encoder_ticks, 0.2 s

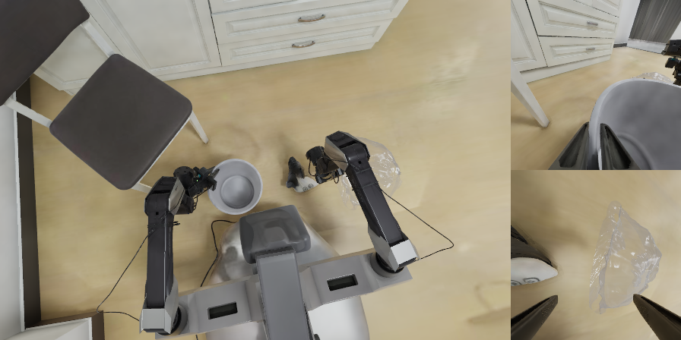R joints 8 158 -72 -8 -28 4, 288 -349 150, -8 -42 -90, 12 -90 41, 93. L joints -11 158 -67 -64 -30 25, 423 134 229, 47 -65 -60, -76 -64 10, 13. Camera 181 26 1388, 17 -4 -98, -24 -97 0
2134,3849,1227,1952,1734,2091,93,1919,3841,1287,1314,1710,2328,13

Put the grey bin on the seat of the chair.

2181,3756,1217,2024,1803,2052,94,1919,3840,1286,1317,1709,2328,0
